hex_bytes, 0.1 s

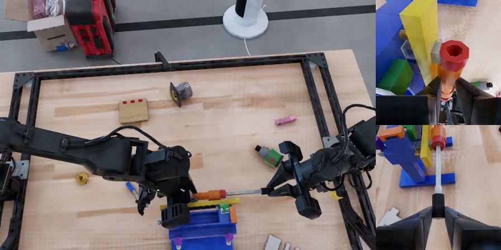R 191 782 207, -70 69 -20, -8 20 98, 16. L 5 776 193, 60 79 -11, -8 20 98, 16. Camera 904, -1 90 44, 100 1 0

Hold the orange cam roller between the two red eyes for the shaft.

80B7FE8077FB7F27F8FFF800800800800800800FFF
